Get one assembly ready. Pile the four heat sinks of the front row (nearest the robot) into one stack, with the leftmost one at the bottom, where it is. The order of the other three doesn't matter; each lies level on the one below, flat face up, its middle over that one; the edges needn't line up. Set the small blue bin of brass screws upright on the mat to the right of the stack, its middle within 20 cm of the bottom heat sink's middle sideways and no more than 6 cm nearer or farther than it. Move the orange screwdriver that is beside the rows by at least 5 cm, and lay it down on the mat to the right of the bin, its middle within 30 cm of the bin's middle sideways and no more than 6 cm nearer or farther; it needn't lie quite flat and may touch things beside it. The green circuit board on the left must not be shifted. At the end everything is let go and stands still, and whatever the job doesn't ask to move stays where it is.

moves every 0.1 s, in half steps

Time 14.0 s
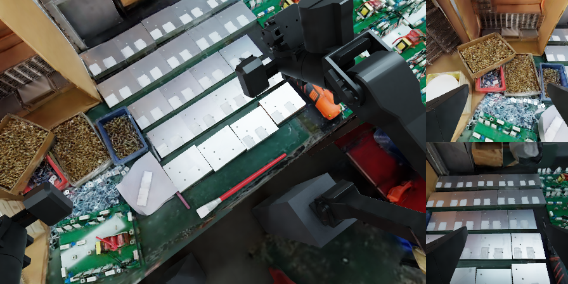C574 R522620332456564562581500558086 L414622257456566561582501558087

R497504500500498497500
R489520497496490490500
R479540492494480478500
R468556486492470470500
R460570480490462463500
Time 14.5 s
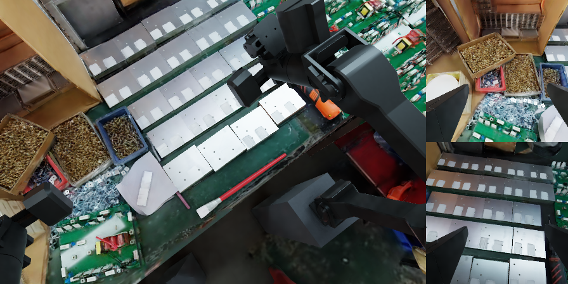C574 R517628330458574552570490571086 L414622257456566561582501558086

R458580471489452456500
R456590464488444451500
R458596454485438451500
R463598447485432451500
R469596442483430451500
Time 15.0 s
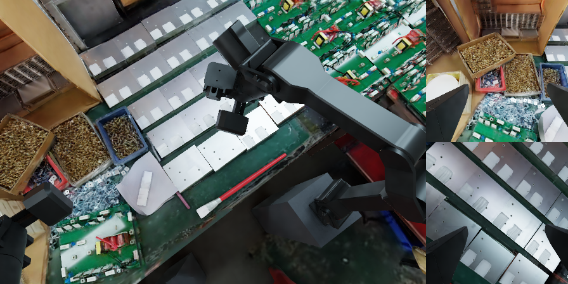C574 R507652319473594523517482597086 L414622257456566561582501558086

R473590438481428455500
R482584435479430459500
R489576437481432464500
R494568440480438466500
R498556448482446471500
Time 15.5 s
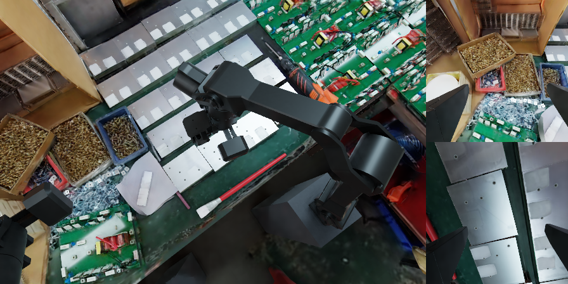C574 R504671303500600497457503590086 L414622257456566561582501558086

R502544455484456477500
R503530468488466484500
R501518483493480493500
R502506496497494497500
hold
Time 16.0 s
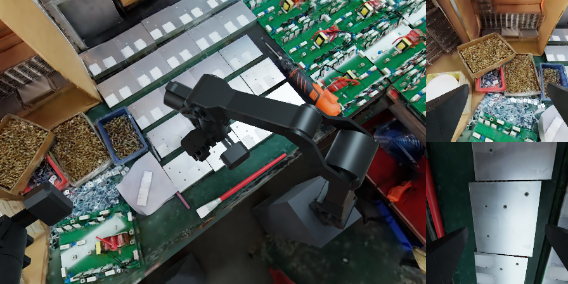C574 R504676298511599491441514579086 L414622257456566561582501558086

hold
hold
hold
R503506500
R504512502
R506514500
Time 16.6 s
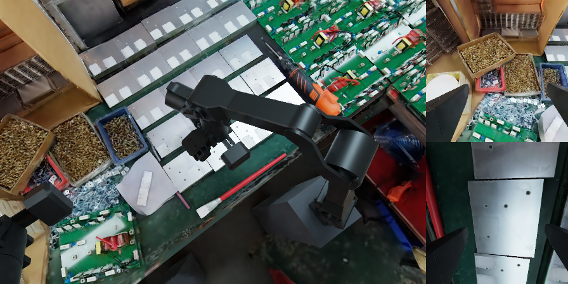C574 R505678298511599490441514580086 L414622257456566561582501558086

R504514502501500501500
R504518502
R501518501
R503512494
R508506490503500500500
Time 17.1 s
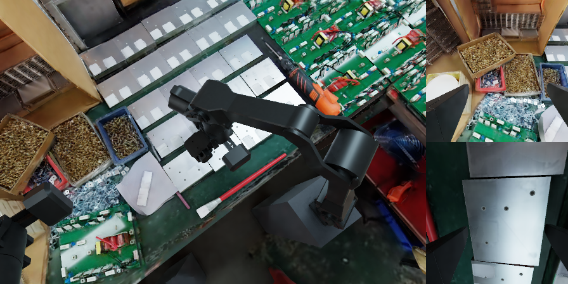C574 R506681297510599491441513580086 L414622257456566561582501558086

R508504490507500505500
R506506492510500508500
R506508492512500508500
R506508495514500509500
R504512496511500509500
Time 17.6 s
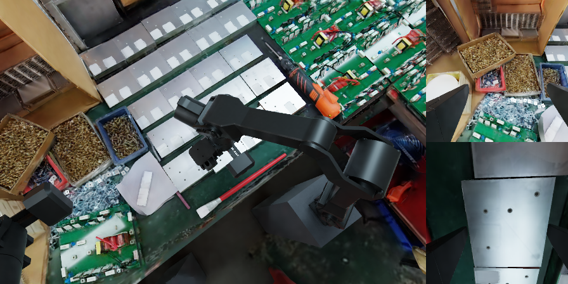C574 R506683296503600501440501580087 L414622257456566561582501558086

R503516497508500506500
R503514497504500502483
R500506500500500500483
R500498500499500499488
R501494499500500500489
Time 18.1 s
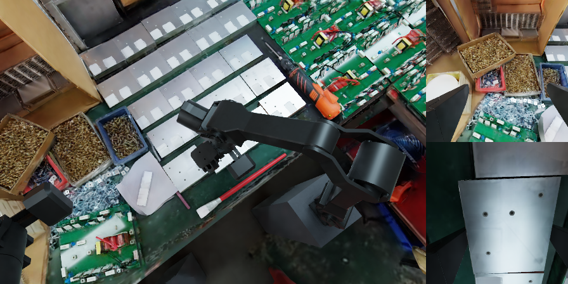C574 R507685296502600503440499580081 L414622257456566561582501558086

R501486499500500500490
R500476500500500500490
R499470501
R499470501
R499470501
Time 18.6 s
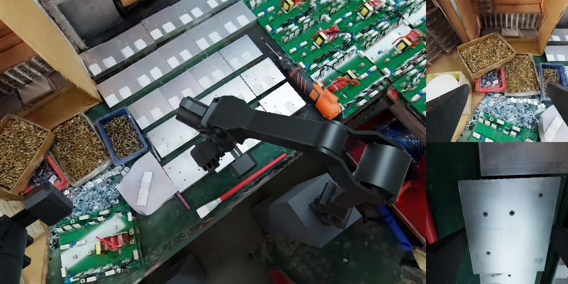C574 R507679295502600503440499580081 L414622257456566561582501558086

R499470501
R499480501
R499492501
hold
hold
R485496495
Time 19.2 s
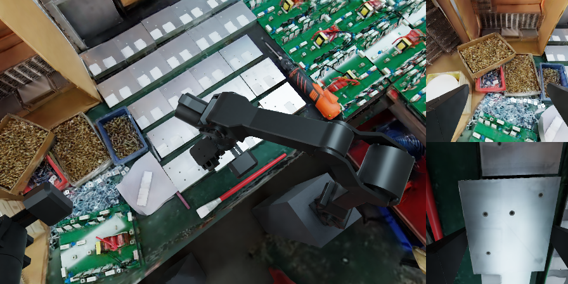C574 R507676296502600503440499580081 L414622257456566561582501558086

R447494480
R406492461501500499490
R387496444
R397500437501502499490
R432504451
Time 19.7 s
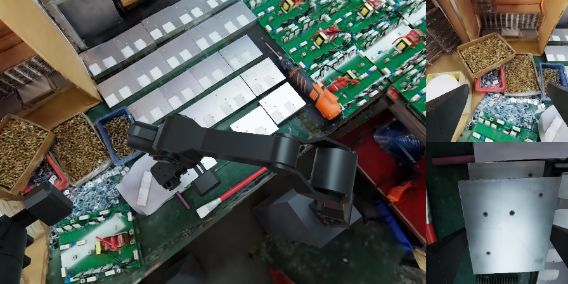C574 R485676284503600503441499580081 L414622257456566561582501558086

R471500480
R496500498
hold
hold
hold
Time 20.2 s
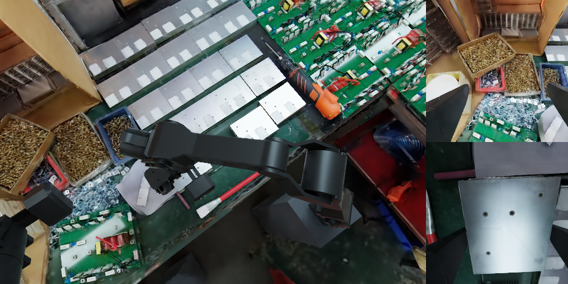C574 R483677283504600504441499581081 L414622257456566561582501558086

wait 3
R500506500
R500512500
R500514500
R500512500
R500512500
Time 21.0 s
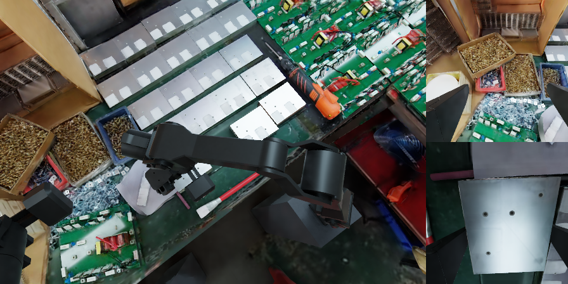C574 R483679283503600504441499581081 L414622257456566561582501558086

R500506500501500499514
R500502500501500499506
R500496500
R501494501
R501484501
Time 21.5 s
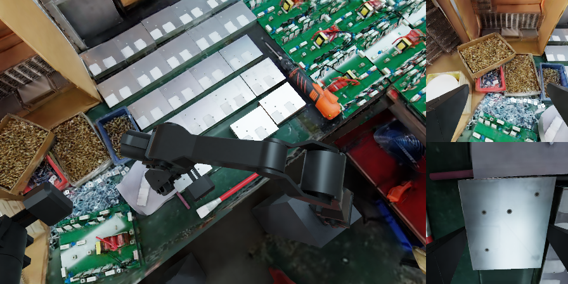C574 R483678283504600505441498581085 L414622257456566561582501558086

R500478500
R500476500
R500478500
R501488499
hold
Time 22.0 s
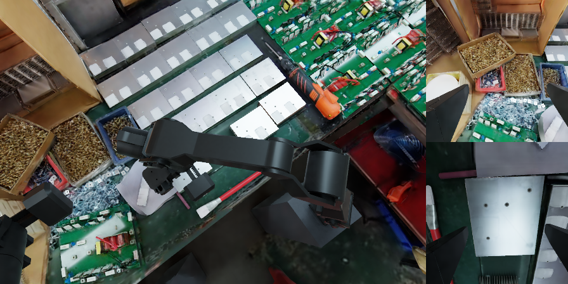C574 R483673283503600505441498581085 L414622257456566561582501558086

hold
hold
R508502512
R531504540497502497500
R563506572495502494500
R594508595493502493500
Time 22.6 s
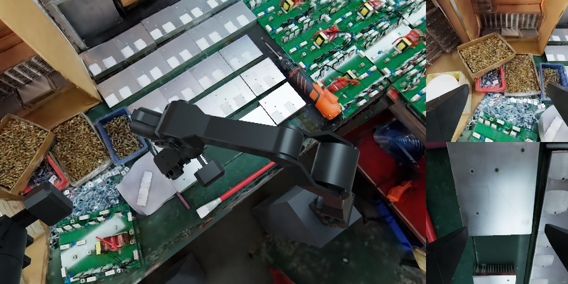C574 R491674293506600502442502582085 L414622257456566561582501558086

R618512598490502492500
R632512589488502492500
R634512570487502495500
R622510548489502497500
R596508529490502498500
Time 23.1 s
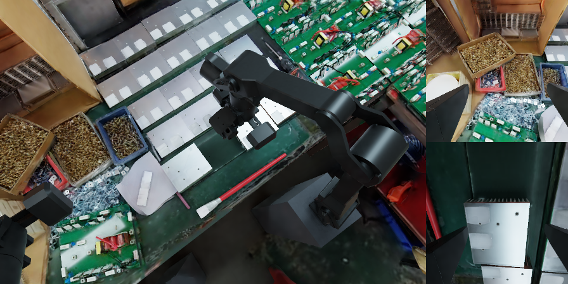C574 R522676311510599492444512582085 L414622257456566561582501558086

R556504514494502500500
R522502504
R504502499
hold
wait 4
R501510501
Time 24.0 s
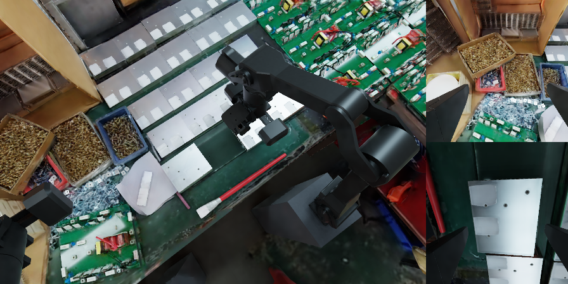C574 R527677312510599491445513582085 L414622257456566561582501558086

R501520504
R501522504
R501522501
R503514494
R508506490503498500500
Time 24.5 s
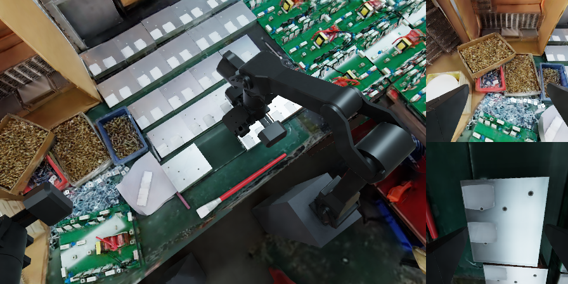C574 R528681312510599491445513582085 L414622257456566561582501558086

R508504490506498503500
R505506493511500506500
R505508493512500508500
R505508493514500509500
R504514496510500508500
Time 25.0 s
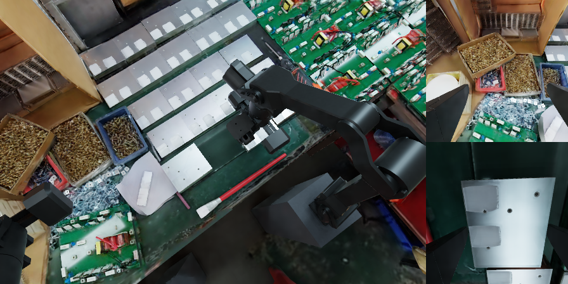C574 R529683311503600501443501582086 L414622257456566561582501558086

R503518497508500506500
R501512499504500502484
R501504499500500500484
R501498499499500499487
R500496500500500500489
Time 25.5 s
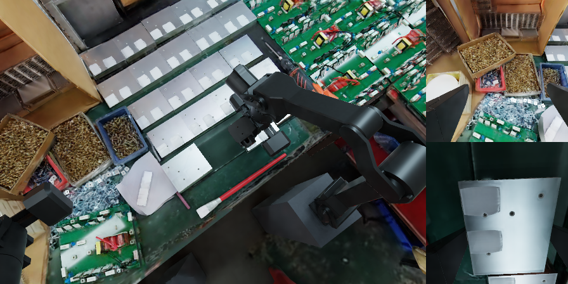C574 R529684311502600503443498582081 L414622257456566561582501558086

R500486500500500500490
R499476501500500500490
R499472501
R500472500
R499472501
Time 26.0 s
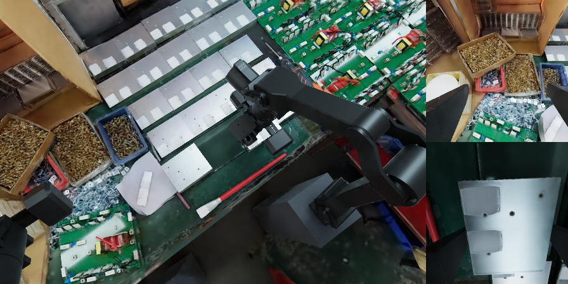C574 R529679310502600502443500582081 L414622257456566561582501558086

R500472500
R499472501
R499472501
R499482501
R499492501
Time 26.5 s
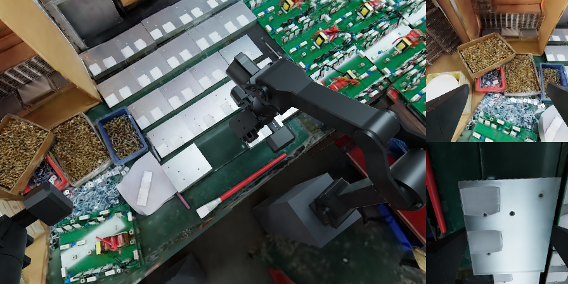C574 R529674310502600502443500582081 L414622257456566561582501558086

hold
hold
R489496499
R459492494
R420486483501498499490
R384482467
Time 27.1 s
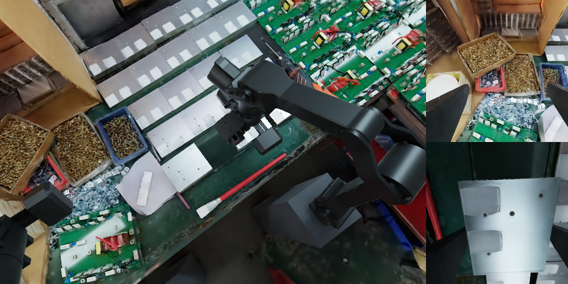C574 R518672308503600503442499582081 L414622257456566561582501558086

R364482445
R358486424501498499490
R369492409
R389496404
R415498415501500499490
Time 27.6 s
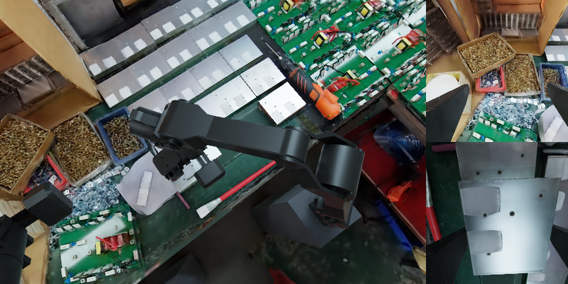C574 R487670287504600504441499581081 L414622257456566561582501558086

R449500444
R480498478
hold
hold
hold
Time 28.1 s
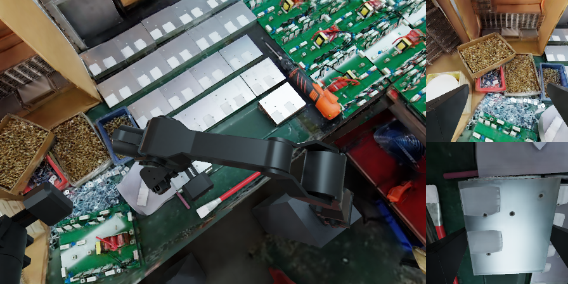C574 R483670282505600505441499581081 L414622257456566561582501558086

hold
R500508500
R500516500
R501514501
R500510500
R501508501
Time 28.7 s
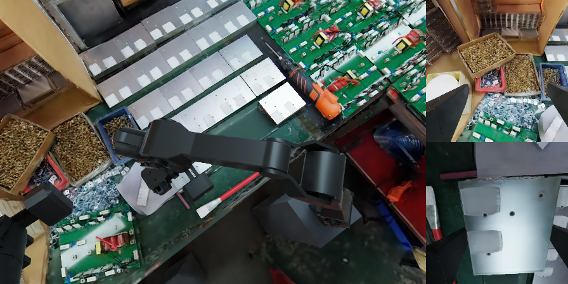C574 R483673282505600505441499581081 L414622257456566561582501558086

R500506500500500500514
R500502500500500500506
R500494500
R501490499
R500482500
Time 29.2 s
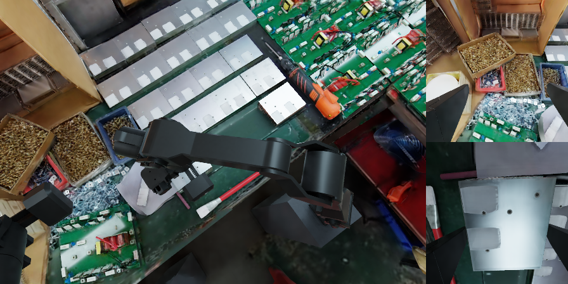C574 R482672283505600505441499581085 L414622257456566561582501558086

R501478501
R500474500
R503472500
R500484500
hold
